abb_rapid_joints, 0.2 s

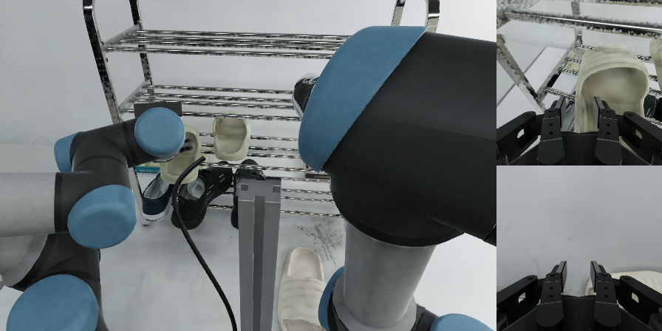R joints -215 -108 131 -113 -90 56, 348 -376 184, -1 1 -100, -100 2 1, 30. L joints -241 -129 144 -111 -37 -78, 400 257 277, 73 33 -60, 36 -93 -7, 34. Camera -244 -20 693, 82 9 -57, 10 -99 0
T_ROB_R: MoveAbsJ [-214.8,-107.5,130.9,-113.0,-89.9,56.2], vmax, fine, tool0;
T_ROB_R: g_MoveTo 29.9;
T_ROB_L: MoveAbsJ [-241.4,-128.5,143.9,-111.2,-36.8,-77.8], vmax, fine, tool0;
T_ROB_L: g_MoveTo 34.2;

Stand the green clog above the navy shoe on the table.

T_ROB_L: MoveAbsJ [-235.7,-123.5,140.3,-114.9,-41.7,-71.3], vmax, fine, tool0;
